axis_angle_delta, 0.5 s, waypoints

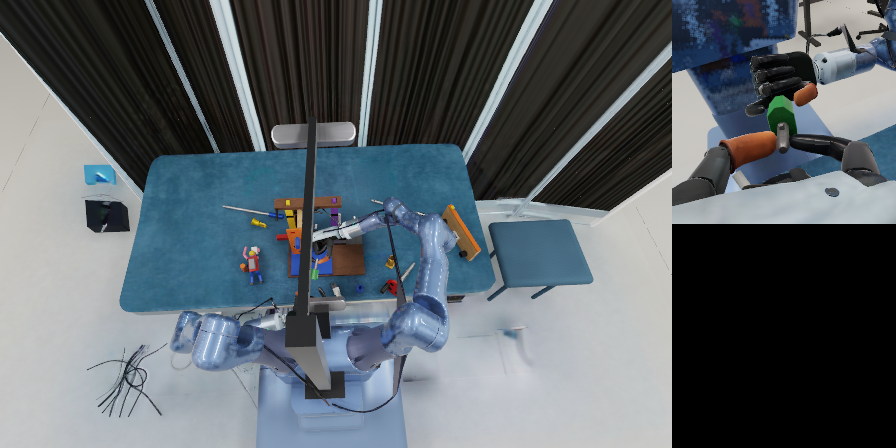R 286 22 181, -91 26 -33, 33 93 -16, 9, tips 4 104 103, -8 115 131, -13 79 74, -29 85 66, -47 88 59. L 211 40 152, 94 -24 25, -23 -97 -8, 37, tips -1 99 117, 14 134 135, 23 76 91, 36 82 75, 55 87 71. Camera -157 -29 1265, 47 -2 -88, -5 -100 -1

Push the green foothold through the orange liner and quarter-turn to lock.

right position: -0.2 -0.1 -0.9; rotation: 0.14 0.97 0.19 7.1; gripper: 0.0; index: 0.0 0.0 0.0; ring: 0.0 0.0 0.0; little: 0.0 0.0 0.0
left position: -0.1 -0.1 0.0; rotation: -0.58 -0.71 -0.41 0.2; gripper: 4.4; thumb: 0.0 0.0 0.0; index: 0.0 -0.1 0.0
